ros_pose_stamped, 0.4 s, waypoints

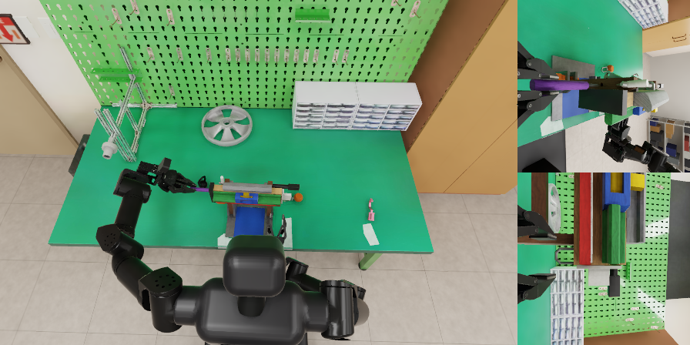R 431 -79 166, 96 -3 27, -3 -100 0, 47. L 521 288 234, -2 -86 -50, -100 2 -1, 16. Camera -151 -29 1428, 54 2 -84, 4 -100 0
right_pose: {position: {x: 0.4312, y: -0.0794, z: 0.1665}, orientation: {x: 0.606, y: -0.009, z: 0.795, w: 0.010}}
right_gripper: {position: 0.0471}
left_pose: {position: {x: 0.5209, y: 0.2883, z: 0.2343}, orientation: {x: 0.606, y: -0.620, z: 0.351, w: 0.355}}
left_gripper: {position: 0.0157}

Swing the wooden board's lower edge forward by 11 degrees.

right_pose: {position: {x: 0.4395, y: -0.0783, z: 0.1686}, orientation: {x: 0.606, y: -0.008, z: 0.795, w: 0.010}}
right_gripper: {position: 0.0461}
left_pose: {position: {x: 0.5220, y: 0.2832, z: 0.2336}, orientation: {x: 0.605, y: -0.620, z: 0.350, w: 0.356}}
left_gripper: {position: 0.0000}
